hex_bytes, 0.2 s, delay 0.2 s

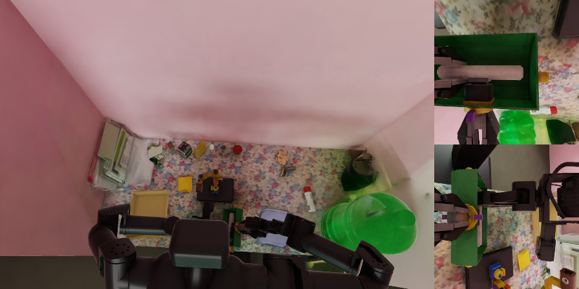R 123 1231 119, -66 74 7, 12 0 99, 16. L 63 1279 87, 74 66 -9, 66 -75 -7, 22. Camera 1399, 0 92 40, 100 -1 0

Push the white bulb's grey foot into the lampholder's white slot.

800800800800800800FFF8017D58008178097F8FFF
